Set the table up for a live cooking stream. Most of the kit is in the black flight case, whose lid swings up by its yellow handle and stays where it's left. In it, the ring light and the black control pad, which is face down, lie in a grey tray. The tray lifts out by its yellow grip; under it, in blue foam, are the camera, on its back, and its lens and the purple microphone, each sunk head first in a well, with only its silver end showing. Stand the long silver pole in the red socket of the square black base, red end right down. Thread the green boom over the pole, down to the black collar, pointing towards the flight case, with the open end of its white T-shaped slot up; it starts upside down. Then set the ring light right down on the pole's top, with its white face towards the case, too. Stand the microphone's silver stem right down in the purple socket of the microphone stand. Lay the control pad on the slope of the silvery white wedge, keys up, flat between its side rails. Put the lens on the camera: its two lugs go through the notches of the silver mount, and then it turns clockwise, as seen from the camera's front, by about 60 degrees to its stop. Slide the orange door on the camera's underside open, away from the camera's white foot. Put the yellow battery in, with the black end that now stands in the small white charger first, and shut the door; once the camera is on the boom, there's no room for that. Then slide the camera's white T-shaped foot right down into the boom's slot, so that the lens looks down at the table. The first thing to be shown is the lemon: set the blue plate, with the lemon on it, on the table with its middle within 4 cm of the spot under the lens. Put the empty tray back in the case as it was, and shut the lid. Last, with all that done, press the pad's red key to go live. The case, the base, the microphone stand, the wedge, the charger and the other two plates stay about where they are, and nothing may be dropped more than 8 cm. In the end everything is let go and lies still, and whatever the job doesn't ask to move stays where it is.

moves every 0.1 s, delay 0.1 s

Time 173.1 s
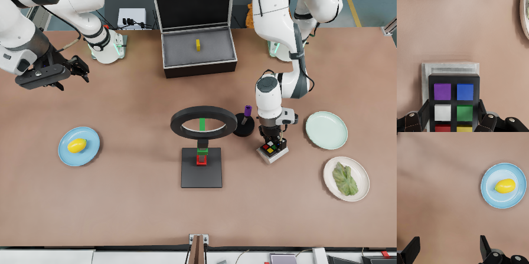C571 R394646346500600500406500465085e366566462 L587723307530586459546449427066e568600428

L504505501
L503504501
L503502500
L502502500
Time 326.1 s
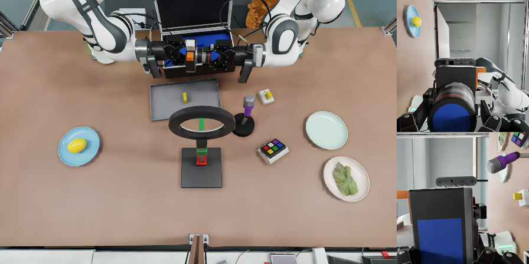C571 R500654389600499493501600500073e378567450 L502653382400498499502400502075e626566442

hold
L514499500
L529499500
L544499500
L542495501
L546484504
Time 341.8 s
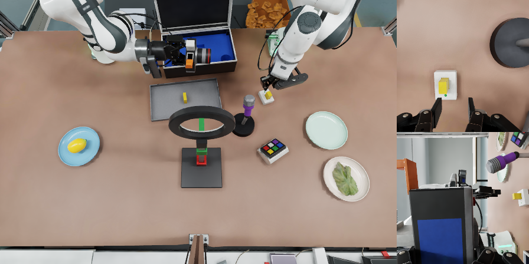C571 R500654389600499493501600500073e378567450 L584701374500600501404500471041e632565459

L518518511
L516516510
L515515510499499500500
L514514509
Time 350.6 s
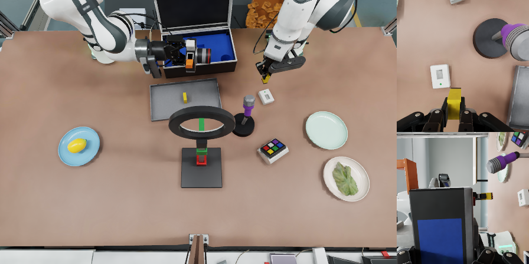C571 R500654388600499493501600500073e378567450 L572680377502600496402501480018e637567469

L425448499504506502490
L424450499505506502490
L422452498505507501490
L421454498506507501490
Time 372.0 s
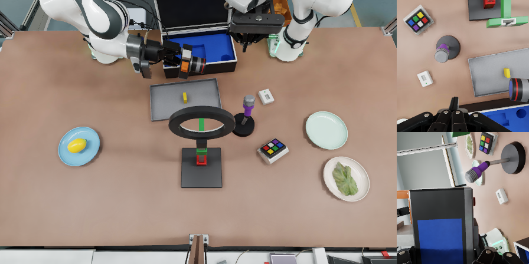C571 R495653380597520490483596523073e373566457 L539629366502600499400502509000e623566451

R507492497510502512490 L544509483499506501500
R506491499507502509490 L535506485499505501500
R507490499507502509490 L537505486498505502500
R507491499508503509490 L539505486498506502500
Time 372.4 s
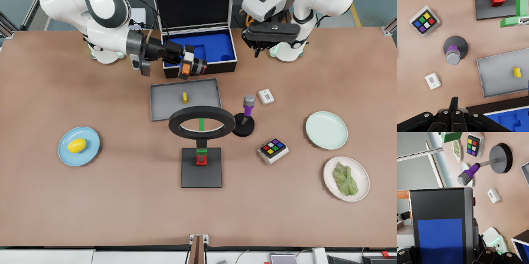C571 R496651377595531490474591534073e373566458 L550632364502600500401502512000e627565454

R507492497510504511490 L544507485498507501500
R507492499507503508490 L535504487498505501500
R508492498507503509490 L537505486498505501500
R507495497508504510490 L539505485498506501500
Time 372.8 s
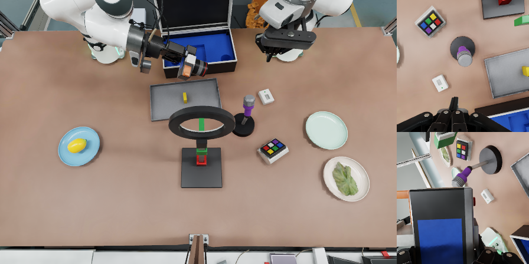C571 R497649375591540490467584543073e373566459 L560635361501600500401501516000e631565458

R508496494509505511490 L545507483498507501500
R509496496506504508490 L537504485498506500500
R510498495506505508490 L539504485498506500500
R510501494507505510490 L541504484498507500500
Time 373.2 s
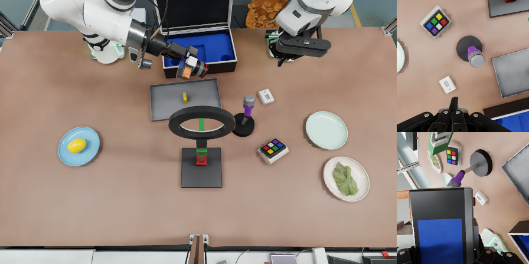C571 R497647373586550490462576553073e373566459 L571638359500600502402500520000e634566461

R511502492509506512490 L547506482497507499500
R512501493507505508490 L539504483497506499500
R513501491506506508490 L541504483497506498500
R512503489507506509490 L544504483496507498500
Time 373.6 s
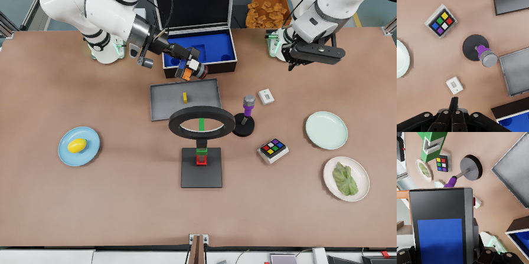C571 R498647371580559491458567561073e374566458 L580641356498600503403498523000e636566462

R512503487508507511490 L550506481496507498500
R512502490506506507490 L541503484496506498500e503501506
R512501488505506507490 L544504484497506498500e503501506
R511502488506507508490 L546504483497507497500
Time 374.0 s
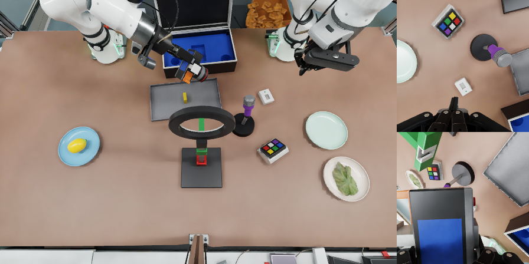C571 R499647368573568491456557569073e376566455 L592644353498600503404497527000e637566463

R511502486507508510490 L550505482497507497500
R512501490505506507490 L541503484497506497500
R514501488507507509490 L528500487497505497500
R514503487509509512490 L517497490496504497500
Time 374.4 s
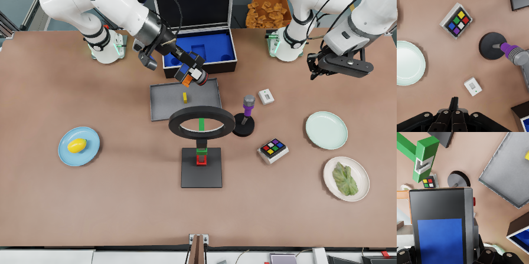C571 R500648365566574489457549576073e378566453 L601647351497600503404496529000e638566464

R514503484511512515490 L512495491496504496500
R517503482512513515490 L511495492496504496500
R518504480512514515490 L512494492497504496500
R519505480511515515490 L509495494497503497500
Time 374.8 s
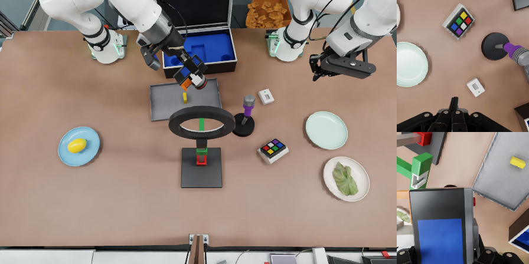C571 R501648360549587489463532587073e382568445 L603647350499600502405498531000e638566464

R519507479510515516490 L505496496
R520508480510515516490 L503497497
R521509481509515516490
R523510482508516516490
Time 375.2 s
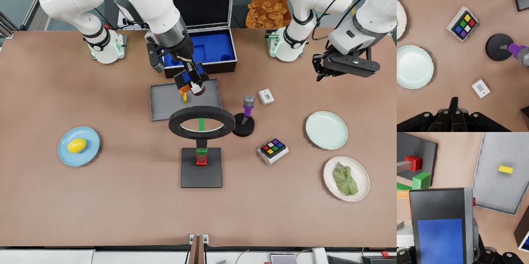C571 R501650354532594489474520595073e387571436 L605646349501600500406501533000e638566465

R523511483507516516490
R523513482507516517490 L498500499
R522514483506516516490
R522516482505515516490
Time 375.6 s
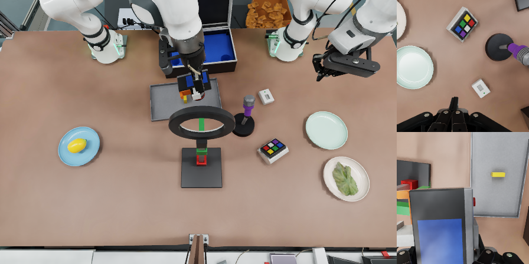C571 R504653349511599492493509599073e397579424 L605646349500600500406500533000e638566464

R520521487504510511490
R518523492503506507490
R514523496502502504490
R508520499501501504490
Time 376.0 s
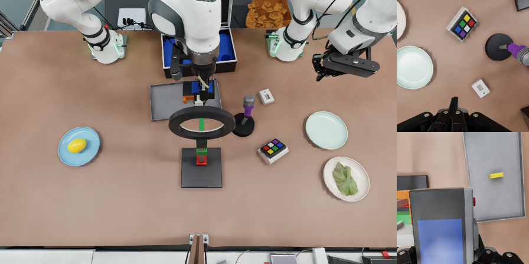C571 R507659344502600495503505600073e406587417 L605646349500600500406500533000e638566464

R506515502501500504490
R505512504500499503490
R506511505500499503490e512507503
R506512505500498503490e512506503
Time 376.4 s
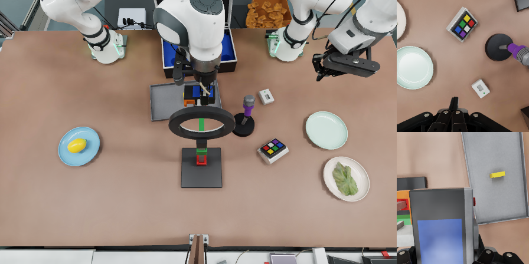C571 R507662343500600495505505600073e408590415 L605645349500600500406500533000e638566464

R507513506
R509512508
R509509509502498500490
R509507508503498500490
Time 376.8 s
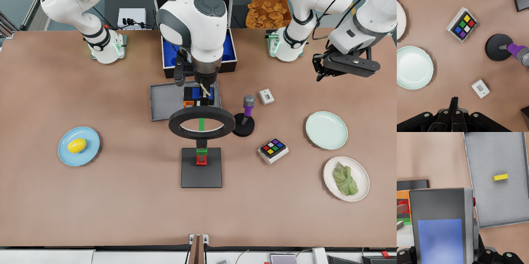C571 R506664343497600493505507600073e409590416 L605645349500600500406500533000e638566464

R509506508
R509506508502498499490
R509506509502498499490
R508505508
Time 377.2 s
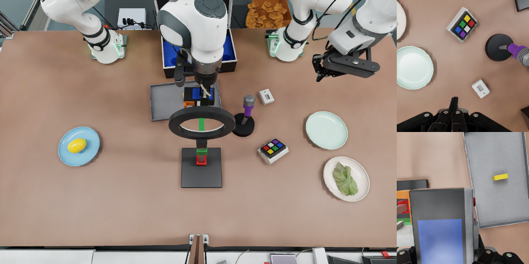C571 R507664343497600494505506600073e409590416 L605646348500600500406500533000e638566464

R507504505
R504502501
R502500499
R500499498
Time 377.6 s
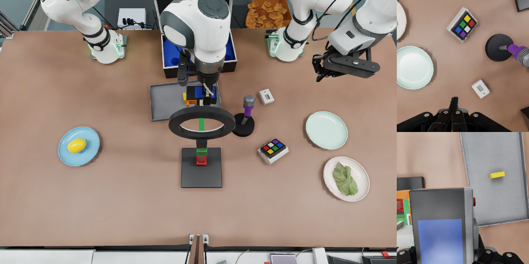C571 R509666345498600495505505600073e410591416 L605646348500600500406501533000e638566464

R499499498
hold
hold
hold
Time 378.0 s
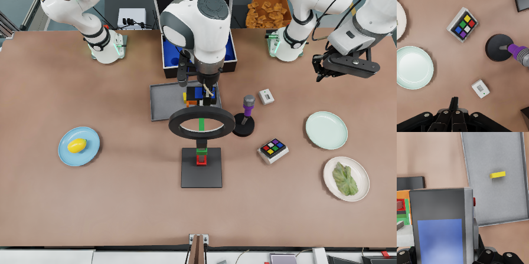C571 R509665344498600495504505600073e410591416 L605646348500600500406501533000e638566464

hold
R500502502
R499505503
R499508505
R498510506
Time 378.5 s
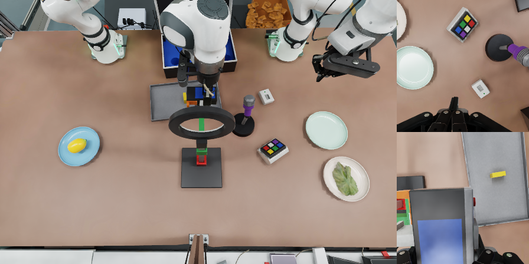C571 R509666344498600495504505600073e410591416 L605646348500600500406501533000e638566464

R497511507
R497508507
R497505506
R497503505
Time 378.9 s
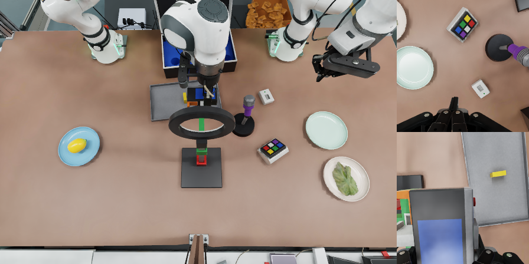C571 R509668345498600495503505600073e410591416 L605646348500600500406501533000e638566464

R497502505
R497502505
R497502505
R496501505
R496500504
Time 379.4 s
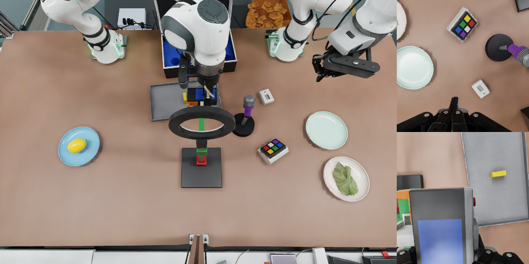C571 R509669345498600495503505600073e410591416 L605646348500600500406501533000e638566464

R497498504
R497497503
R498497501
hold
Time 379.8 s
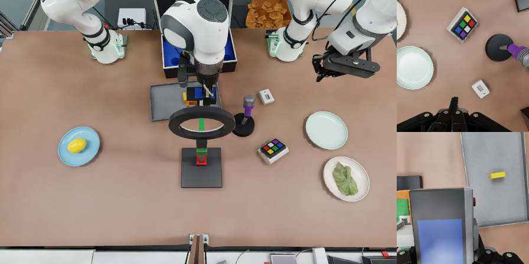C571 R508668346498600495503505600073e410590417 L605646348500600500406501533000e638566464

hold
R501502499
R501502499
R501501499
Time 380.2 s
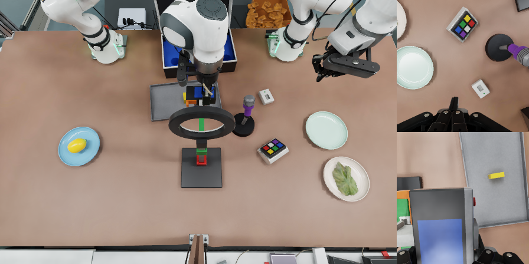C571 R508668346498600495504505600073e409590417 L605646348501600500406501533000e638566464

R501501498
R501501498
R501501498
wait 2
R502501499
R502501499
R502503499
R501504499
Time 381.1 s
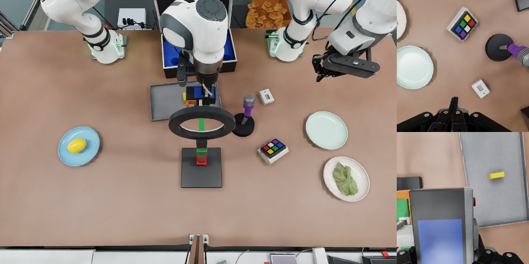C571 R508668346498600495504505600073e409590417 L605646348501600500406501533000e638566464

R501505499
R500505499
R500505499
R499505499
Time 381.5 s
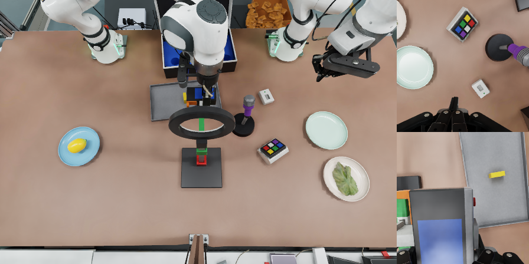C571 R509670346498600495504505600073e410590416 L605646348501600500406501533000e638566464

R499506499
R498506500e505501504
R498504500e504500505
R498502500
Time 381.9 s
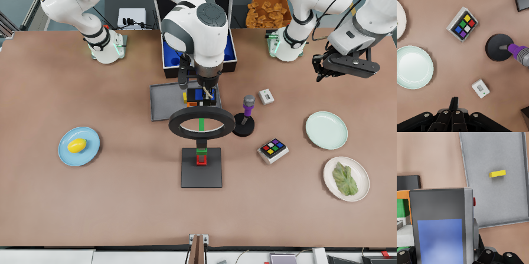C571 R509671346499600496504504600073e410591416 L605646348501600500406501533000e638566464

hold
hold
hold
R498499501
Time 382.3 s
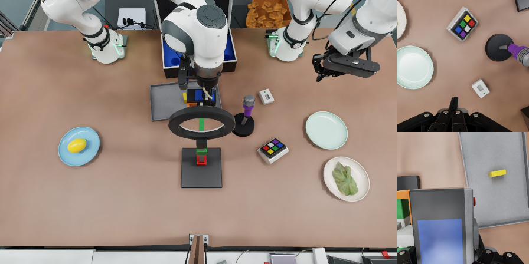C571 R509672346499600496505504600073e410591417 L605645348500600500406500533000e638566464

R498498501
R498498501
R498497501
R498498501
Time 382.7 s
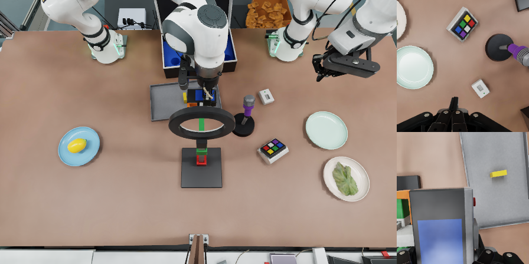C571 R509672346498600495504505600073e411591417 L605645348500600500406501533000e638566464

R498499501
R498500501
hold
hold
